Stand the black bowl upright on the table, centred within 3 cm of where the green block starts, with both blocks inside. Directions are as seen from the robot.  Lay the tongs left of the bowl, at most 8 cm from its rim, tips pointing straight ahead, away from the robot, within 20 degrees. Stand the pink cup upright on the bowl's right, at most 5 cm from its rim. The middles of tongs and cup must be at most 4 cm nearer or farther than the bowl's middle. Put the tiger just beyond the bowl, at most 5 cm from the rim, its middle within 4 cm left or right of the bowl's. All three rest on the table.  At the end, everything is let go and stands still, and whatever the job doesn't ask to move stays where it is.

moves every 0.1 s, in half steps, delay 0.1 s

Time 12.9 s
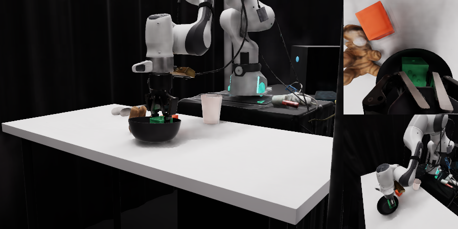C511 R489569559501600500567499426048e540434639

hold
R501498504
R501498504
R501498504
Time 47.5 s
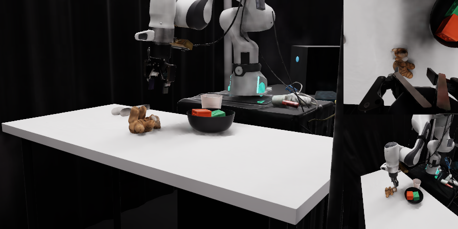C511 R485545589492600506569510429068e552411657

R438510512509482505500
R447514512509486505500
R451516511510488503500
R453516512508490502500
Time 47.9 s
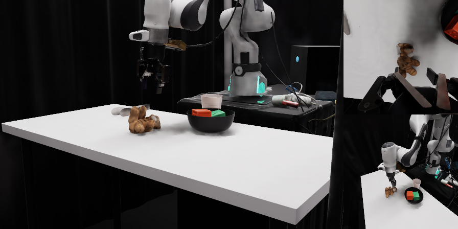C511 R479546589490599507573512433068e550413656

R454516510508490502500
R453516512508490502500
R455514510508490502500
R462512510508492502500
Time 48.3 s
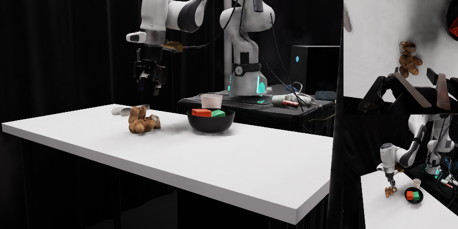C511 R476547589490599507575512435068e549414655

R466510511508492502500
R470510510508492502500
R472508511508492502500
R471508513508494502500
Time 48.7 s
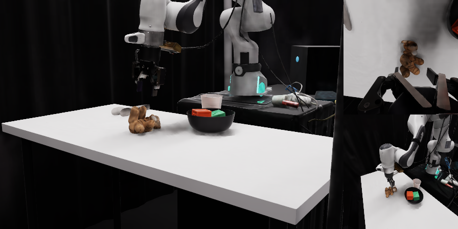C511 R475547589490599507575512435068e548415655

R472506511508494502500
R476506510506494502500
R484506506
R493504502
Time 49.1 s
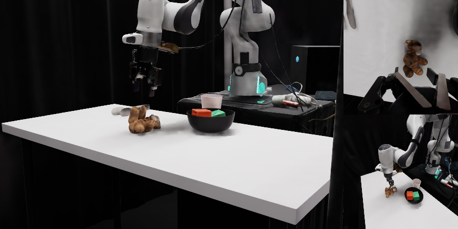C511 R472548591489599510577515437068e547416654

hold
R505498497
R505496497
R507496498
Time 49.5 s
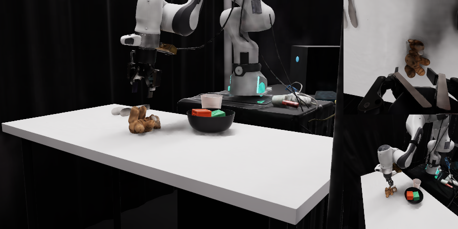C511 R471549591488599510577515438068e546416654

R506498500
R504498501
R504498501
R503498503
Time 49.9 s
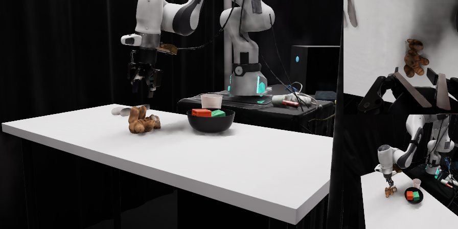C511 R472549590489599510577515438068e546417654

R503498503
R503498503
R500516500
R497534497
R497560497
R495582496
R492588491
R488586490
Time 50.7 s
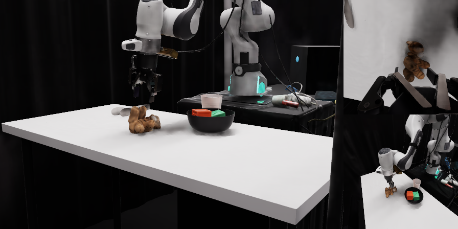C511 R473556591490599511578515439068e544419652

R487566488
R483548487496502505500
R483530487496502505500
R483520487496502505500
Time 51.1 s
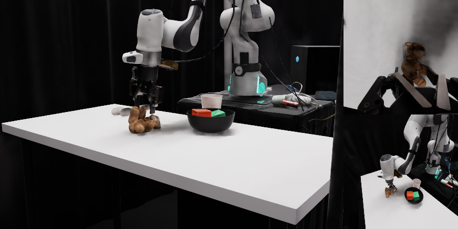C511 R473564591490599511578514439068e542423649

R484514489496502505500
R484512489496502505500
R486512490496502505460
R486512490497504503460
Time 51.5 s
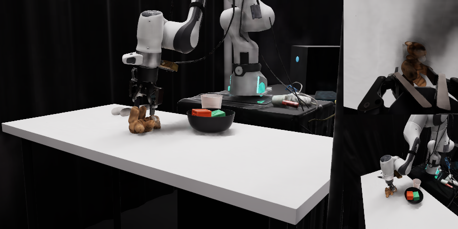C511 R473564591490599511578515440066e541424648

R486512490497504503460
R488512492497502503460
R489510495497502503465
R494508498499500502475
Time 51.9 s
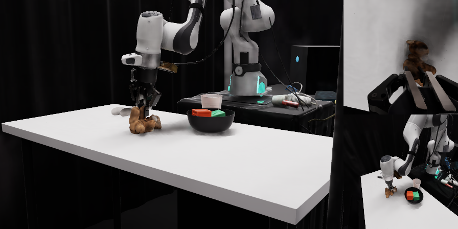C511 R471565590489599510577515438020e541424648

R498506499500500500480
R500504500500500500480
R500504500500500500480
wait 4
R502486501
R504472501
R505448504
R509426507
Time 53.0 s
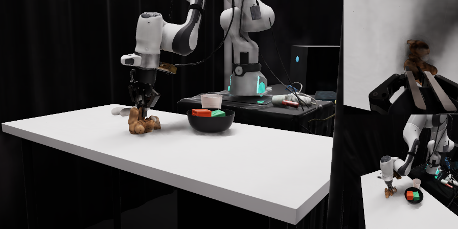C511 R471565590488599509577515438019e541425648

R510430509
R515438513
R518454516
R520466518
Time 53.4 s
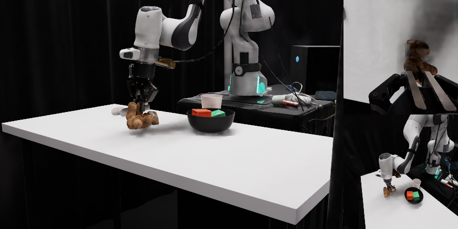C511 R469560588487599508577515438019e542423649

R522472519
R522472519
R519472514
R516476509
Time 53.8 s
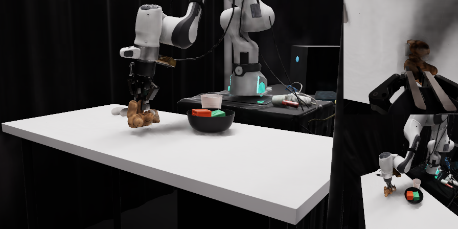C511 R471558590488599509577515438019e543421650

R512486503
R506496500
R502504499
R499508498
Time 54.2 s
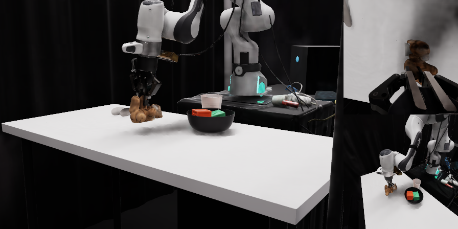C511 R472555591488599510577515438019e544419652

R497508497
R495506495
R495506495
R495506495
R495506495
R495506495
R493506494
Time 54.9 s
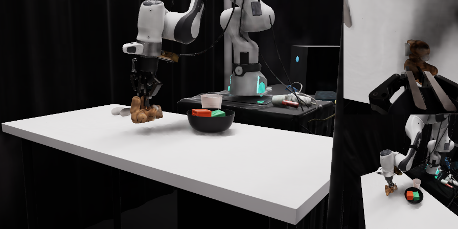C511 R473556591489599510577515438019e544419652

R493504494
R493502494
R495500495
R497500497
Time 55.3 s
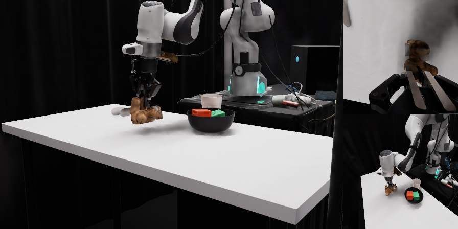C511 R472556591489599510577515438019e544419651

hold
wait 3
R515494484
R533486466
R551478446
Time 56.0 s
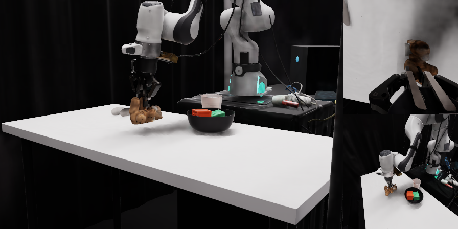C511 R473556589488599509578515439019e545420651

R565472431
R571468433
R573466435504506499490
R571462439504506499490
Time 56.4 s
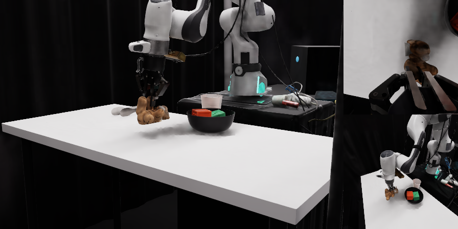C511 R480554579488599507579514440019e547420649

R568462443504506499490
R568462443504506499490
R568462443504506499490
R566462444504506499490
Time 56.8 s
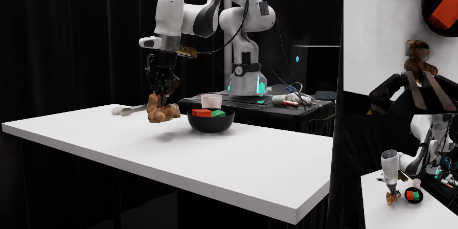C511 R491550567488599508579514440019e551420646

R556496449504506501490
R543528458504506501490
R530550467504506501490
R514564481504506501490
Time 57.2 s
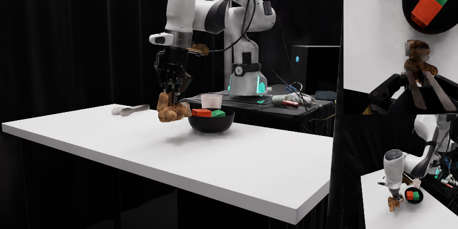C511 R498550560489599508579514440019e553421643

R504560487504506501490
R498550491501506502490
R498538493501506502490
R497526495501506504490
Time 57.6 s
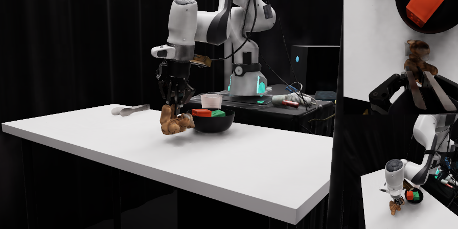C511 R499560559490599509579514440019e552426639

R497518495501506504490
R498514499501504504490
R499512502
R501514504
